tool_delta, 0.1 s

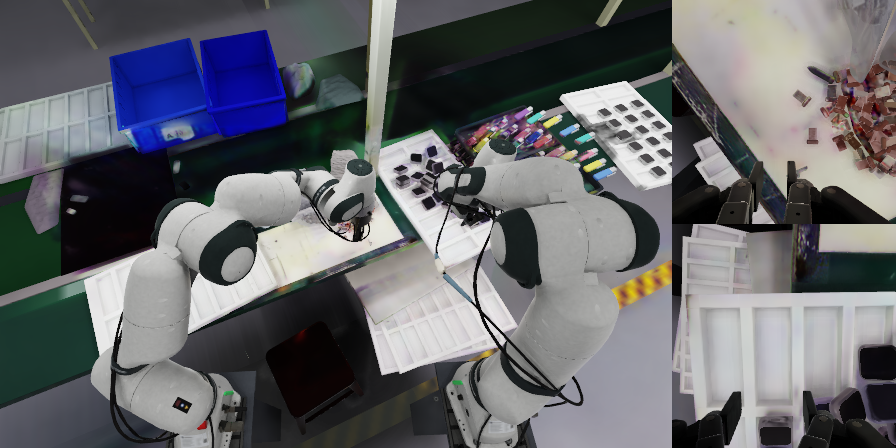R 395 1023 638, -4 100 3, -42 -4 91, 55. L 60 1068 594, 3 100 -3, 19 2 98, 24. Camera 1147, -2 86 51, 100 2 0

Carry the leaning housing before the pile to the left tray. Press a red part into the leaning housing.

R454498510502499498501 L504525526498504497501
